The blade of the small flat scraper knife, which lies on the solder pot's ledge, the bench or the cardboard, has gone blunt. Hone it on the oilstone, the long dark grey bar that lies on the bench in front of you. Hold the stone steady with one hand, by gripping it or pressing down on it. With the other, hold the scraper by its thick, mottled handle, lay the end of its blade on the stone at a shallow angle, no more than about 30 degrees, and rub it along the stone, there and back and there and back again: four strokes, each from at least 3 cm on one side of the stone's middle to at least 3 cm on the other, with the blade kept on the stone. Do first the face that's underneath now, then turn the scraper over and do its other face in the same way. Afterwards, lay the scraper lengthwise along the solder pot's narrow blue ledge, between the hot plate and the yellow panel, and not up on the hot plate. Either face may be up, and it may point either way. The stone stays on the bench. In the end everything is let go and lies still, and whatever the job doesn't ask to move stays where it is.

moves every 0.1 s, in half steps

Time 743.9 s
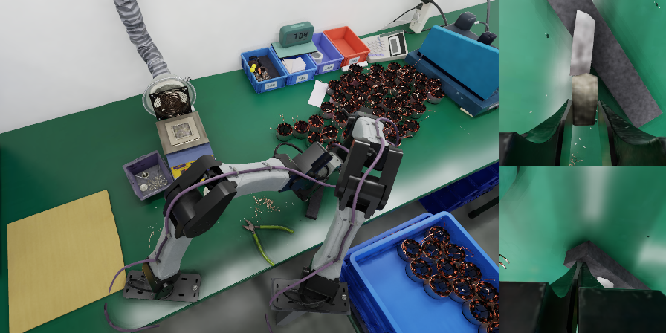C557 R574707377490599507543511410000 L554702357547581533556501417023

R506542482486500496500 L463472417496514502490
R506542482486500496500 L461474414496514502490
R506542482486500496500 L468476437497510501490
R506542482486500496500 L470476440497510501490
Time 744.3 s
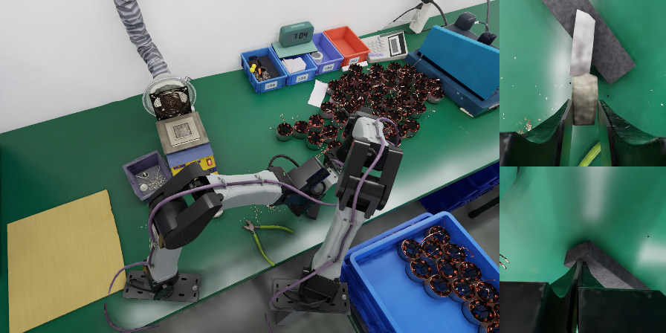C557 R574707377490599507543511410000 L550701345547583529551501414023

R506542482486500496500 L469478442497510501490
R506542482486500496500 L468480444497510501490
R506542482486500496500 L475480452497510501490
R506542482486500496500 L488490493497502501490
